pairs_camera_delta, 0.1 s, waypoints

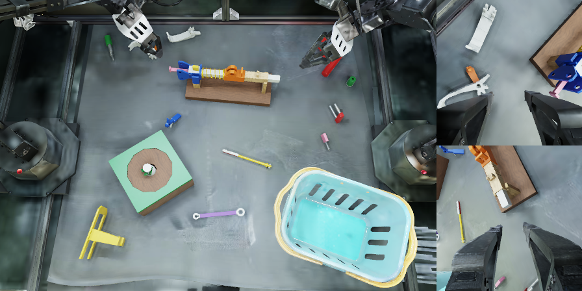R 207 -202 837, -68 32 66, 43 -55 72, 23. L -168 -252 921, 43 34 84, 59 60 -54, 42. Camera 862, -2 -32 -95

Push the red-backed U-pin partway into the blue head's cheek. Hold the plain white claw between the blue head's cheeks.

R: position x=+42 y=+15 z=+0 rotation rx=-3.6 ry=+3.7 rz=+1.5 grip=+1 | L: position x=+1 y=-21 z=+4 rotation rx=+7.0 ry=-1.8 rz=+8.1 grip=+1
